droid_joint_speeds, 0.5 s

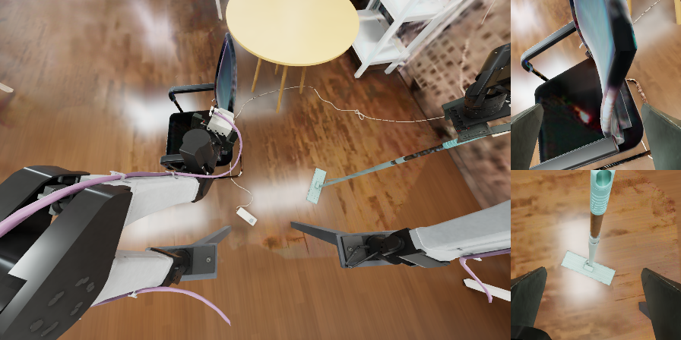R joints -26 116 95 -45 49 56, 357 -607 1054, -10 -79 -61, -99 8 6, 87. L joints -21 106 33 59 -12 21, 432 196 999, 96 -14 -24, -23 -89 -40, 87. Camera 134 81 1452, 28 -4 -96, -6 -100 2

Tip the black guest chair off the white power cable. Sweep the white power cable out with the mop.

[-0.04, 0.13, 0.13, -0.05, 0.05, 0.10, 0.00, -0.01, 0.13, 0.01, 0.17, 0.01, 0.05, 0.00]
